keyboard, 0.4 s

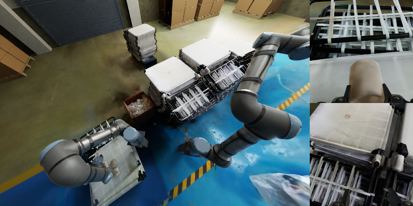R 625 474 632, -46 80 39, 64 0 76, 60. L -721 1124 -30, -34 80 49, 82 0 57, 48. Camera 1592, -6 86 51, 100 7 0

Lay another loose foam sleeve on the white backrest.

R> x1 L> f27 w1 x18
